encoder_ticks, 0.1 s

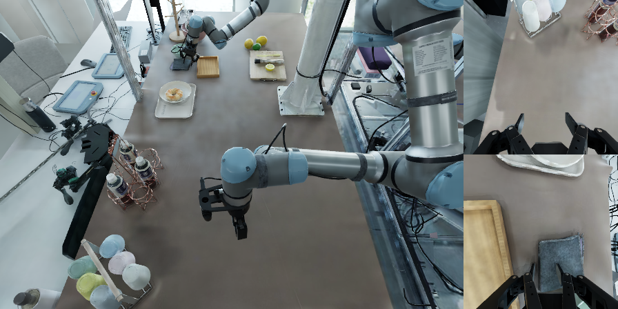R joints 52 -53 58 -53 108 -33, 727 -357 22, 31 -2 -95, 95 -8 31, 50. L joints -97 -76 -107 -81 -132 -4, 374 866 276, 0 6 -100, 23 -97 -6, 88. Camera 381 1129 1006, 1 -58 -81, -100 -3 0
2635,1451,2711,1448,3282,1677,50,941,1181,825,1131,541,2005,88

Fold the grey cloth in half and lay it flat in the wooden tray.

2633,1452,2705,1453,3281,1679,50,941,1181,825,1131,541,2005,88
